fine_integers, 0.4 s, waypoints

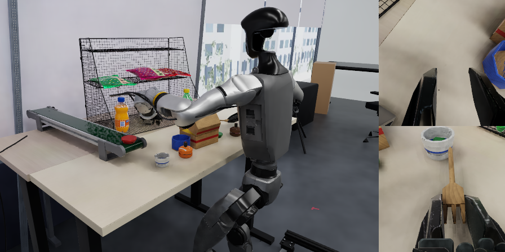R 267 -254 32, 64 64 -42, 70 -72 -3, 19. L 345 170 103, 35 -62 -70, -87 -49 -1, 28. Camera -401 902 443, 59 -75 -32, -78 -62 1
26668,-25385,3172,-21761,-8564,-13711,1948,34521,17029,10316,22377,-13076,9377,2824

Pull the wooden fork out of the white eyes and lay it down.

26139,-25470,566,-21963,-8881,-13274,33,34523,17025,10318,22391,-13070,9398,2926
